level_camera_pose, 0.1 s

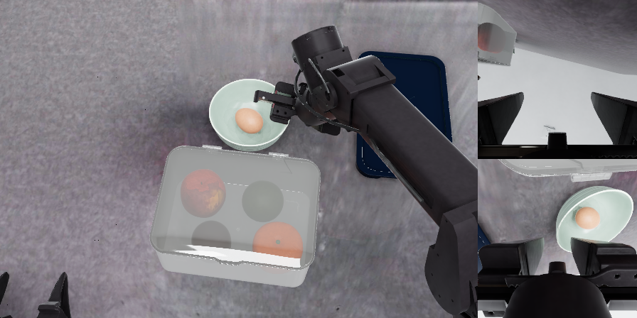R 87 770 522, -21 88 43, -96 -27 9, 37. L -278 746 240, 16 30 94, -96 25 9, 88. Camera 858, 0 87 50, 100 1 0
R522692380479588543404473509037 L431686310516530594404525509088

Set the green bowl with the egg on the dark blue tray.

R522693381479588543404473509036
